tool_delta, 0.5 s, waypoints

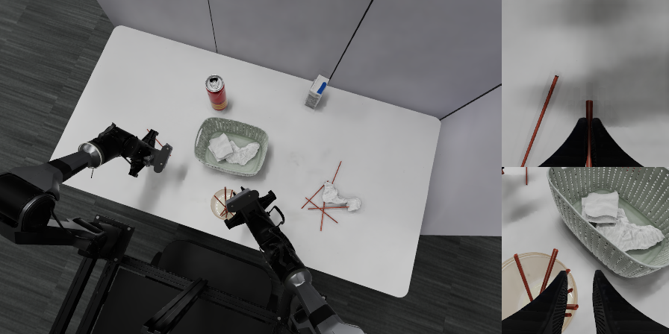R -33 808 103, -40 65 65, 84 -2 54, 18. L -310 899 228, 3 100 7, -40 8 -91, 2. Camera 945, 0 98 22, 100 0 0

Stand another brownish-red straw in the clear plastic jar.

R460573480502449446499 L579478404544531453498
